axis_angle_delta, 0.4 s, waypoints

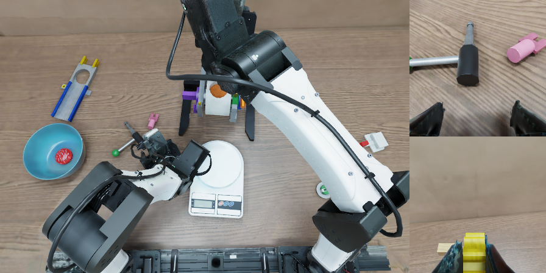R 474 -22 388, 90 -10 -42, -11 -99 -1, 16. L 313 188 35, 63 55 -54, 61 -79 -9, 50. Camera 65 26 792, 35 0 -94, -3 -100 -1

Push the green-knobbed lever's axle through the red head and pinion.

right position: 0.0 0.0 -0.2; rotation: -0.68 0.72 -0.16 0.3; gripper: 0.0
left position: -0.8 0.6 0.0; rotation: 0.31 -0.95 0.08 11.4; gripper: 5.2
